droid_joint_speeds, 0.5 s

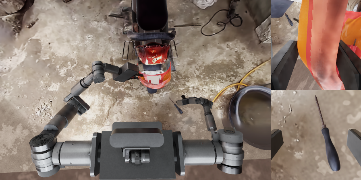R joints 111 -65 -108 -47 55 55 -32, 415 -405 169, 23 29 -93, 28 -93 -22, 62. L joints -128 -91 141 -111 -49 84 -84, 443 -19 706, 5 -74 -67, 14 -66 74, 33. Camera 35 -2 1682, 31 1 -95, -1 -100 -1

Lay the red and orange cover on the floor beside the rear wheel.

[-0.09, -0.05, -0.17, 0.20, -0.29, -0.29, -0.40, 0.23, 0.00, 0.00, 0.00, 0.00, 0.00, 0.00, 0.00, 1.00]
